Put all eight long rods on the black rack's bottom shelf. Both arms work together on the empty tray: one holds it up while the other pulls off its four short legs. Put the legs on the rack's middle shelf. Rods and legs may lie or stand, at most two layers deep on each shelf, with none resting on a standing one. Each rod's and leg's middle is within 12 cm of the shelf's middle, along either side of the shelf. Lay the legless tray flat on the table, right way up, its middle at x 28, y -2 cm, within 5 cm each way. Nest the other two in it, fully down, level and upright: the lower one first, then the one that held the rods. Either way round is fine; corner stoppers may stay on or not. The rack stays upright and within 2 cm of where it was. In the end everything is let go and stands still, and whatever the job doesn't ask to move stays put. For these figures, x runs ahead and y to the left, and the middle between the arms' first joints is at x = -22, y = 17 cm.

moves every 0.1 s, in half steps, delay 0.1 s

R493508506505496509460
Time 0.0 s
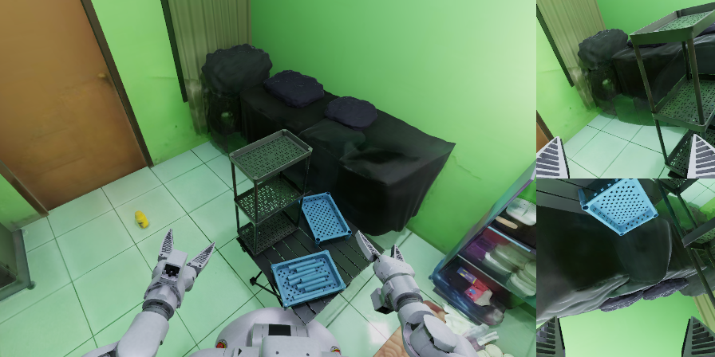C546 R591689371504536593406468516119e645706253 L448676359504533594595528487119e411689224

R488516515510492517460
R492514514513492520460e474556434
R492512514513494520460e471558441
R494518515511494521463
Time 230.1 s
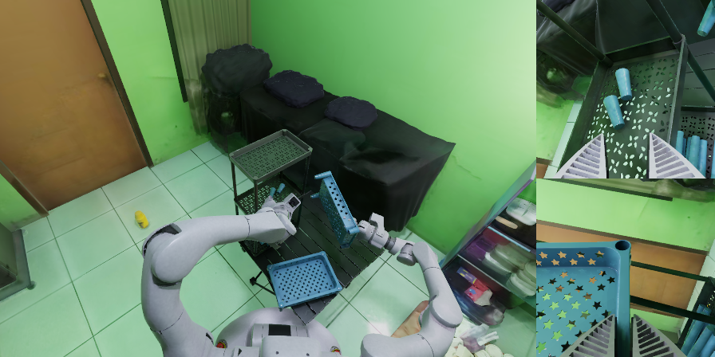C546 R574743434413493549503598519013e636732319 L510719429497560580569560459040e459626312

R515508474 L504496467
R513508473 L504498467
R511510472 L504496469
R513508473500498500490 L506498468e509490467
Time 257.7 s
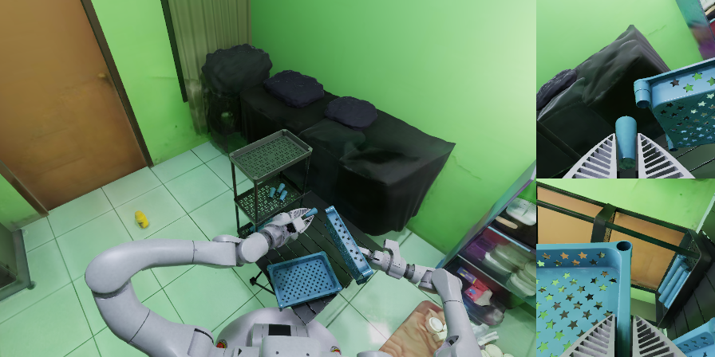C546 R582751402409503540514596525013e640740296 L543707408563534570547555431017e420640313

R521492523508500486490 L470520505493478512490
R520498521507498483490 L471512508494478510490
R521494523508498484490 L474508507494480510490
R520492525508498484490 L473508509496480511490
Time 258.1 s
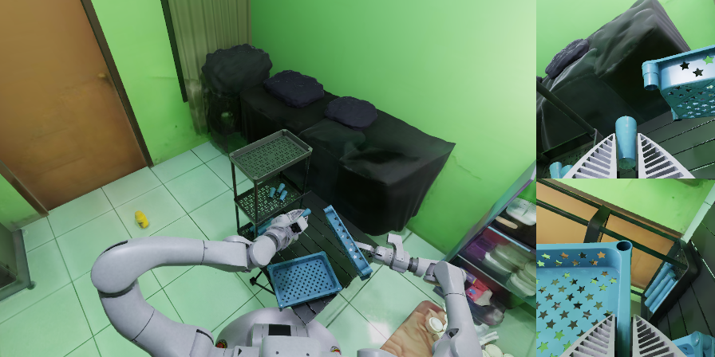C546 R586752406409512540525592531013e640738302 L537710409547543577554554436017e428634311

R520492525508500486490 L472506511496480509490
R518492524508500486490 L473508509496480509490e536482497
R519498523508500484490 L471508508496482509490
R520496525508498484490 L470512510494482509490
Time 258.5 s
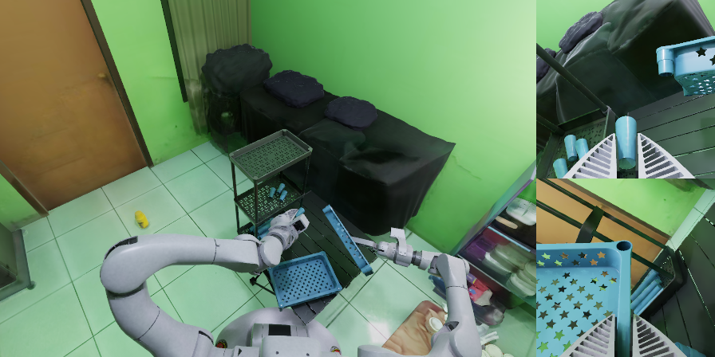C546 R590752411411520540535587535013e640735307 L532712411534548581560555442017e436630309

R519496527508498484490 L473510509494482509490
R518490531510500485490 L475506509494484509490
R517492528511500483490 L472506511496484509490
R518498526509498482490 L470506510497484507490e545482479
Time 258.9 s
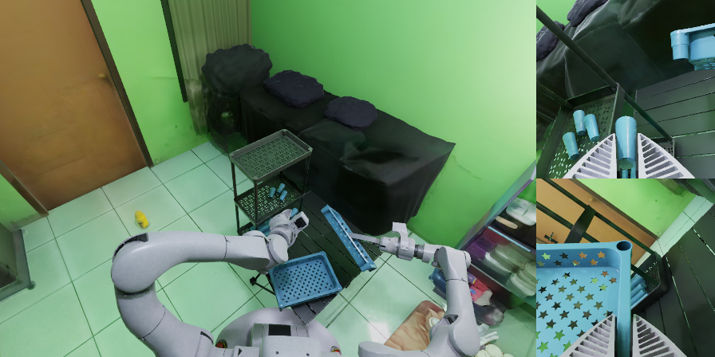C546 R593752415413527541543581539013e639733311 L527714412523553582563556446017e442627308

R516498526508498484490 L473506509497486507490e548482476
R514492529510500485490 L477502510498486506490
R514496529509500482490 L476504512498486506490
R516504530510498480490 L471508514495486507490
